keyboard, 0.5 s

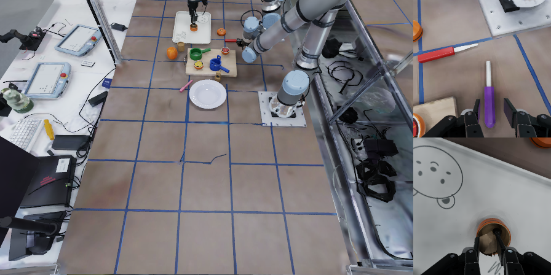R -66 941 1473, 0 100 1, 33 1 -94, 25. L 295 934 1197, 13 87 48, 97 0 -26, 36. Camera 1000, 3 88 48, 100 -3 0

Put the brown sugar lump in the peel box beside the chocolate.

R> d1 f1 z11
